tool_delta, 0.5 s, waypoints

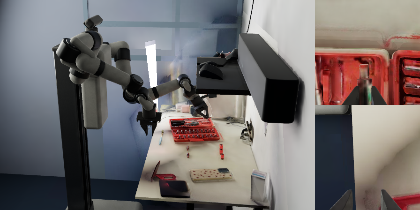R -34 671 1479, 2 99 16, 99 0 -11, 22. L 269 748 1872, 54 84 4, 9 -1 -100, 9. Camera 825, 0 34 94, 100 0 0

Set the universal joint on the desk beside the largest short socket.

R500500500500500500501 L453656489465498556491
